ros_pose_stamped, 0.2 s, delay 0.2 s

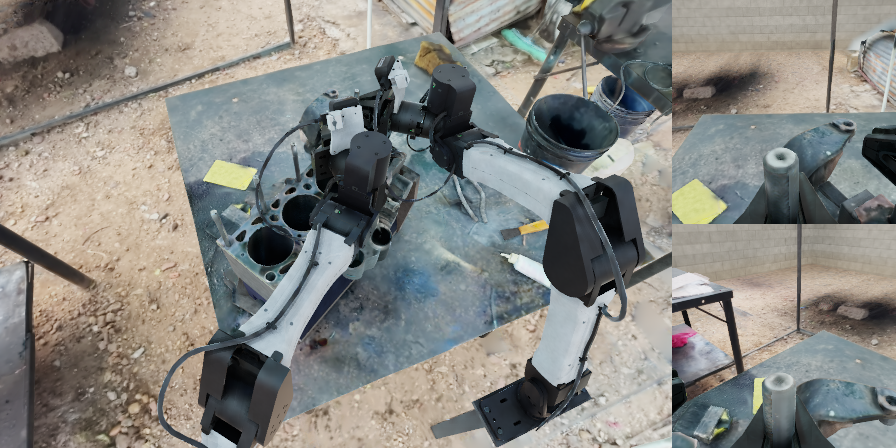R 559 -164 297, 67 74 -5, 74 -67 1, 8. L 524 -103 297, 100 0 -6, 0 -100 -1, 9. Camera 47 69 773, 50 -20 -84, -37 -93 0
right_pose: {position: {x: 0.5589, y: -0.1637, z: 0.2975}, orientation: {x: -0.661, y: -0.298, z: -0.630, w: 0.277}}
right_gripper: {position: 0.0083}
left_pose: {position: {x: 0.5238, y: -0.1027, z: 0.2971}, orientation: {x: -0.728, y: 0.003, z: -0.685, w: 0.002}}
left_gripper: {position: 0.0088}

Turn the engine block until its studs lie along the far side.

right_pose: {position: {x: 0.5423, y: -0.1877, z: 0.3130}, orientation: {x: -0.655, y: -0.297, z: -0.636, w: 0.278}}
right_gripper: {position: 0.0000}
left_pose: {position: {x: 0.5032, y: -0.1180, z: 0.3166}, orientation: {x: -0.717, y: 0.007, z: -0.697, w: -0.021}}
left_gripper: {position: 0.0000}
